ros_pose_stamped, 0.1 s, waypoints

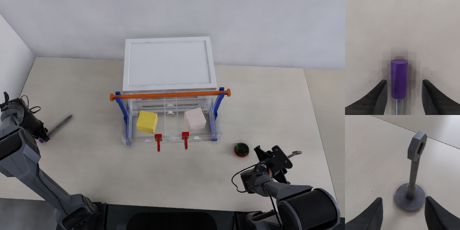R 227 -405 92, 47 -69 -54, -82 -57 1, 43. L 297 572 36, -10 9 -99, 59 81 1, 35. Camera 10 -6 937, 41 2 -91, 5 -100 0
right_pose: {position: {x: 0.2267, y: -0.4045, z: 0.0918}, orientation: {x: 0.779, y: -0.407, z: 0.421, w: 0.226}}
right_gripper: {position: 0.0434}
left_pose: {position: {x: 0.2972, y: 0.5720, z: 0.0357}, orientation: {x: -0.309, y: -0.949, z: -0.026, w: 0.060}}
left_gripper: {position: 0.0352}

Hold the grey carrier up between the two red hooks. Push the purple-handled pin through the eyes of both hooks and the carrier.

right_pose: {position: {x: 0.2268, y: -0.4037, z: 0.0927}, orientation: {x: 0.781, y: -0.403, z: 0.421, w: 0.223}}
right_gripper: {position: 0.0423}
left_pose: {position: {x: 0.2985, y: 0.5718, z: 0.0437}, orientation: {x: -0.312, y: -0.948, z: -0.024, w: 0.055}}
left_gripper: {position: 0.0365}
